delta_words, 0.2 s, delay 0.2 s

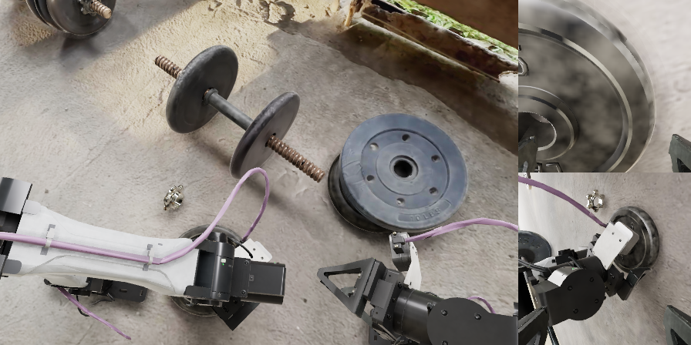R 113 525 42, -74 57 37, 51 82 -25, 76. L -63 710 54, -2 100 -1, 69 1 -72, 86. Camera 758, 1 93 37, 100 -1 0

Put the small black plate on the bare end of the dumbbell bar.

R tipaway 0 close 1 L right 7 down 25 away 1 tipright 1 open 1
